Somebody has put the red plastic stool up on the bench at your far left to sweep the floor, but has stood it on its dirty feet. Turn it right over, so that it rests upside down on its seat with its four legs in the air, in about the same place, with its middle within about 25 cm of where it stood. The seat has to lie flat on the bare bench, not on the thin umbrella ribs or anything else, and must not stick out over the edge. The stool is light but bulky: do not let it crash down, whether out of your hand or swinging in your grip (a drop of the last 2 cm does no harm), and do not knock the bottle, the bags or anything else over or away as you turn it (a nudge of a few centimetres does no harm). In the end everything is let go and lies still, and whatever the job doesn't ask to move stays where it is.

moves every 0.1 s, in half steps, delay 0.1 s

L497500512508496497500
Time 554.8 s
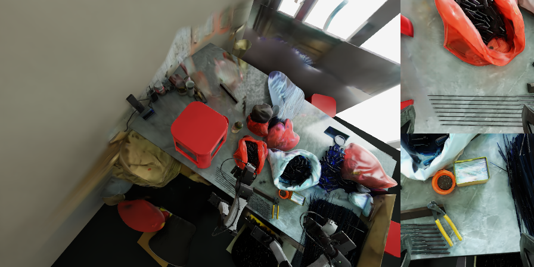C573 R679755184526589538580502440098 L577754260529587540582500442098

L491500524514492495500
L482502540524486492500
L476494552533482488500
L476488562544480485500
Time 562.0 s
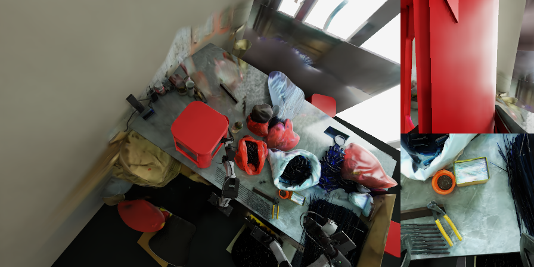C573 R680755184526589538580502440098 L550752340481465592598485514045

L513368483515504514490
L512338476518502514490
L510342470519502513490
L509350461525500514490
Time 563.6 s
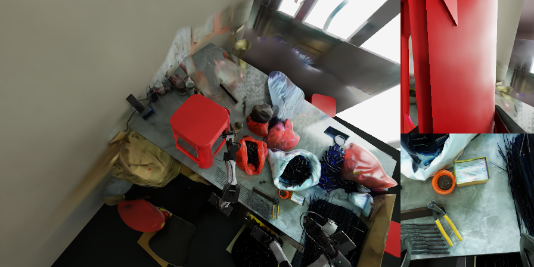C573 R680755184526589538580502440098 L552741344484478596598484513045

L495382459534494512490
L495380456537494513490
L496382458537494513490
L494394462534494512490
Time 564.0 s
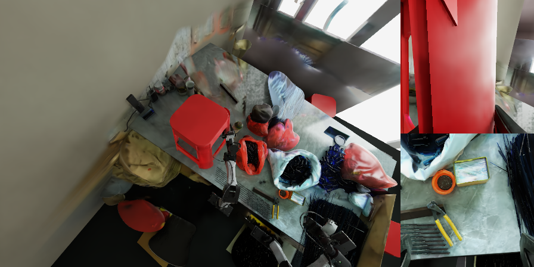C573 R680755184526589538580502440098 L551737343484475596598483512045

L496416471528494512490
L496446481520494510490
L500478493513496508490
L498504501504496505490
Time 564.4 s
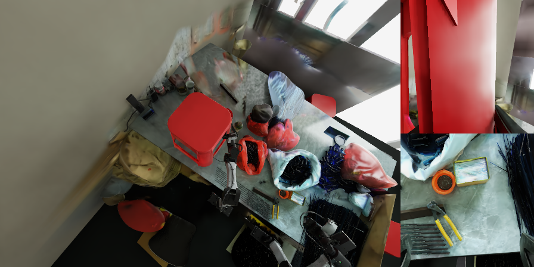C573 R680755184526589538580502440098 L551723338483462591598487513045

L500520507
L501528512
L502532513493502498490
L505532514492504499490
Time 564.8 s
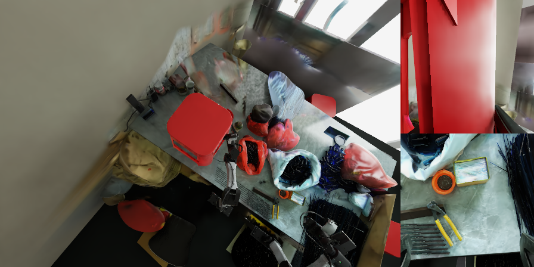C573 R680755184526589538580502440098 L550721338482459589598487514045

L505530514492504499490
L505530514492504499490
L505530514492504499490
L505528514493504498490
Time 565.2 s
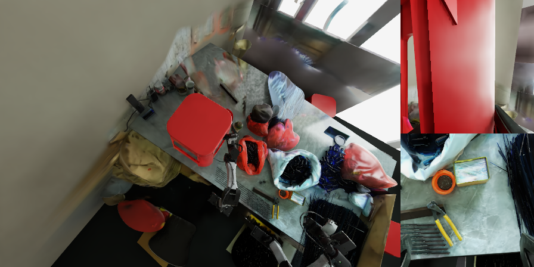C573 R680755184526589538580502440098 L550721338482459589598487514045

L507528512494504499490
L505526511494504499490
L505518506
L504510502
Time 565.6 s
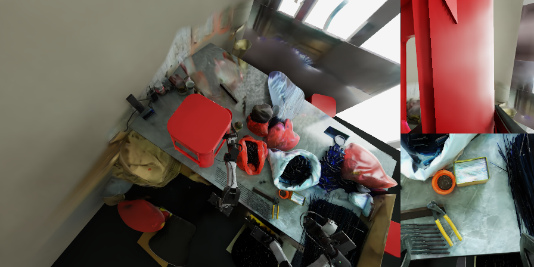C573 R680755184526589538580502440098 L550725339482462591598486514045

L504500499
L503496498
L502494499
L500496497
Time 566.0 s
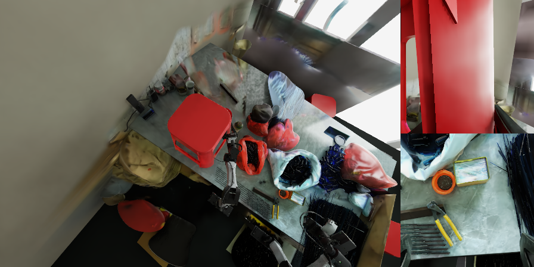C573 R680755184526589538580502440098 L551726339483462591598486513045

L499496498
L499496498
L498496497
L502500503493498508490
L503502508487496512490
L508510514477496522490
L510508517471496528490
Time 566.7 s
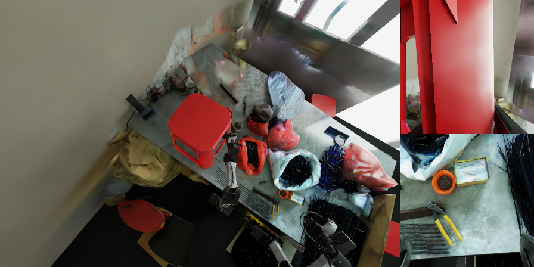C573 R680755184526589538580502440098 L551729341484467593599490514045

L510504517466496535490
L508494514466496538490
L503490508468496541490
L497492502469494542490
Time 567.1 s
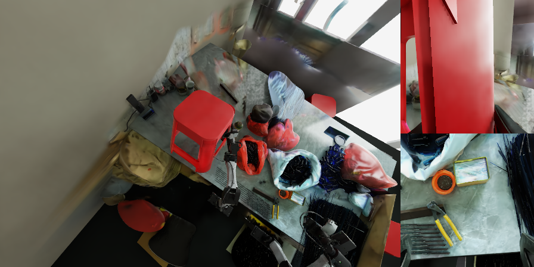C573 R680755184526589538580502440098 L554737344491486599599508510045

L488502497469492542490
L478506491469488542490
L471508487469486542490
L460506482472482543490
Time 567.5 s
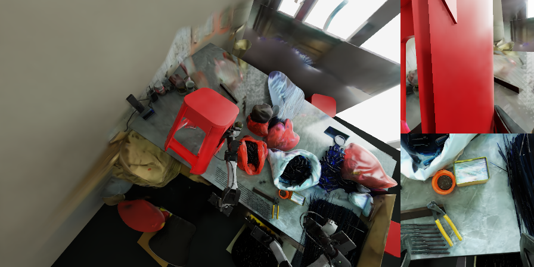C573 R680755184526589538580502440098 L558749345498509600596527499045

L450502479476480545490
L441496477479478545490
L432490475481476546490
L424488474483474547490
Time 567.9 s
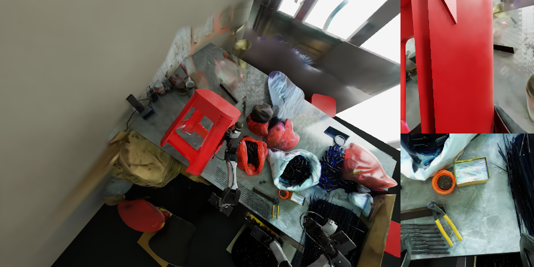C573 R680755184526589538580502440098 L558763342500531595589543486045

L417484471485472548490
L413482469485472548490
L408480466487470549490
L403480462485468551490
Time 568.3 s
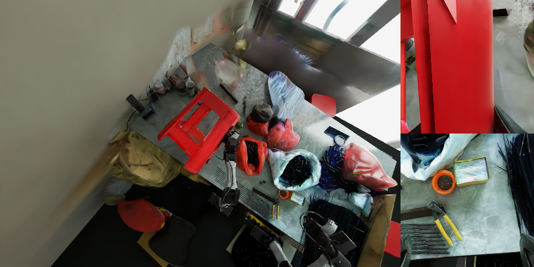C573 R680755184526589538580502440098 L554773337498548588578555472045

L396480460486466552490
L391478456485464553490
L384472454486462555490
L379470450487460557490
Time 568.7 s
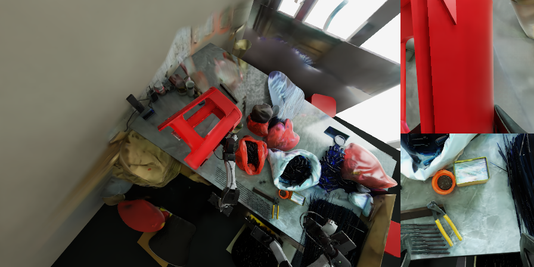C573 R680755184526589538580502440098 L550782331493562578565562456045

L375462448488458558490
L374456446488458558490
L371450443489458560490
L370444441489456560490
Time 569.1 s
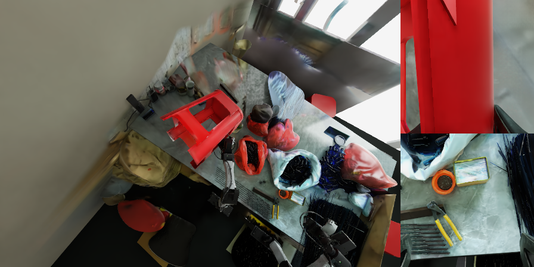C573 R680755184526589538580502440098 L542789324482573566549564441045

L369436440491456561490
L371428439493456562490
L388418456507454550490
L388408456508452551490
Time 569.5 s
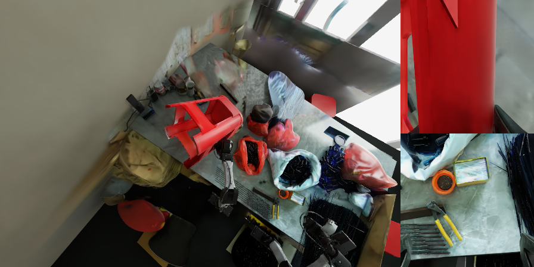C573 R680755184526589538580502440098 L534794315470580551531559426045

L384402454510452555490
L392398465520450547490
L389392460518450551490
L403390472528448542490
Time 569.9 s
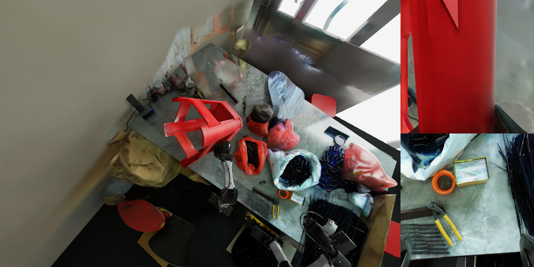C573 R680755184526589538580502440098 L529795310461582542520552417045

L398386466525448548490
L408384473531448542490
L400382462525448548490
L406386467529448543490
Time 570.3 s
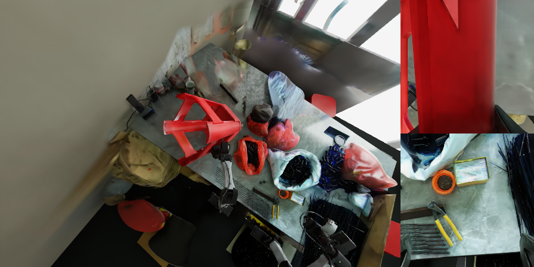C573 R680755184526589538580502440098 L525794307454581538512548413045

L400386454521448549490
L409392460525448544490
L403392449518448551490
L398394438510450557490
